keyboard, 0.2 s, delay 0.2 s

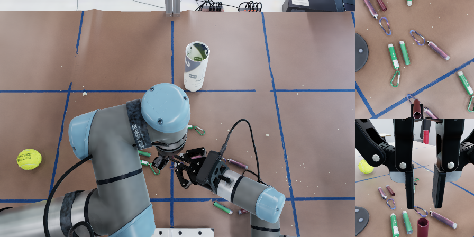R -7 710 137, -78 43 45, 50 0 87, 12. L -16 635 142, 0 100 0, 50 0 87, 22. Camera 795, 1 94 35, 100 -1 0

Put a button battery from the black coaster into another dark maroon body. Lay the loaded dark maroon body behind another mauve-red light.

R> d12 f1 w1 k1 l2 x12 L> a10 f4 s3
